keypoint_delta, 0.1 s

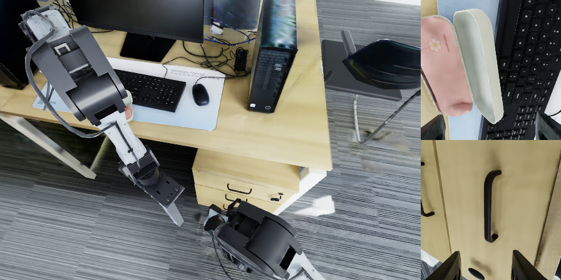R 100 861 206, 20 55 81, 11 -84 54, 41. L -363 540 518, 1 97 25, 6 -25 97, 70. Camera 683, 0 87 49, 100 0 0

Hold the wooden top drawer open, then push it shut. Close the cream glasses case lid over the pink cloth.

R501501499502496504501503498 L489500501491505492505499500
